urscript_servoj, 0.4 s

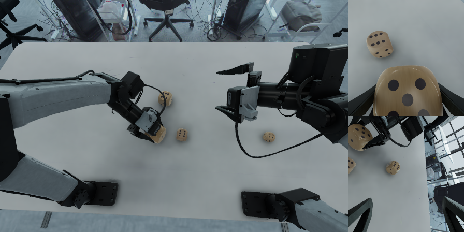R joints 15 71 50 -18 -44 -83, 292 -109 209, 36 81 -46, 69 11 72, 97. L joints -24 104 59 -50 45 97, 210 89 49, -34 -62 -71, -88 48 0, 61. Camera 64 1 551, 40 5 -92, 6 -100 -3
servoj([0.2705, 1.2355, 0.8661, -0.3135, -0.7597, -1.4557]) # right
rq_move(3) # right
servoj([-0.4161, 1.8146, 1.0235, -0.8711, 0.7832, 1.6955]) # left
rq_move(97) # left

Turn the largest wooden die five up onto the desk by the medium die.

servoj([0.2711, 1.2413, 0.8658, -0.3244, -0.7404, -1.4209]) # right
rq_move(0) # right
servoj([-0.4203, 1.8435, 1.0211, -0.8546, 0.7441, 1.7102]) # left
rq_move(202) # left
